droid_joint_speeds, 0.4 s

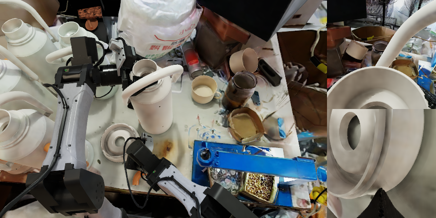R joints 56 108 55 5 -9 61, 237 201 28, 25 63 -74, 6 -77 -64, 0. L joints 12 106 106 -53 75 51, 433 114 333, 34 -92 -21, -94 -35 3, 70. Camera 102 12 781, 43 11 -90, 12 -99 -6

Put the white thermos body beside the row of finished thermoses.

[0.00, 0.00, 0.00, 0.00, 0.00, 0.00, 1.00, 0.00, -0.01, 0.00, 0.01, -0.01, -0.03, 0.69]
